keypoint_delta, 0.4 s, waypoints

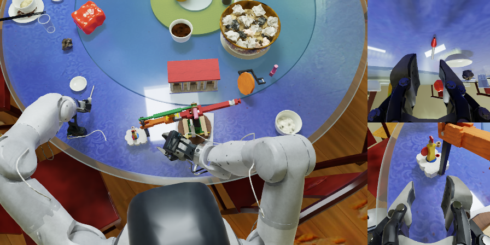R -91 1023 313, -88 31 36, 38 0 92, 40. L -415 1087 500, 7 88 47, -99 0 14, 28. Camera 1139, -1 93 36, 100 1 0

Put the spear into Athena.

R500500500498500495502500504 L491502507497500501506500499
